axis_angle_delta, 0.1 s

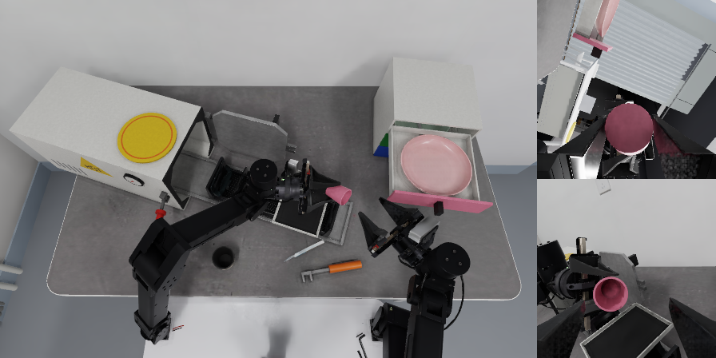R 249 -236 279, 80 60 -5, 56 -78 -29, 73. L 306 -156 252, -5 -100 2, 41 0 91, 39. Camera -3 3 982, 42 0 -91, 0 -100 0

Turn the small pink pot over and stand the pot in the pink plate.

right position: -0.2 0.3 0.3; rotation: -0.30 -0.78 0.56 1.5; gripper: 7.4
left position: 0.1 -0.6 0.6; rotation: -0.63 0.76 0.18 5.6; gripper: 3.2
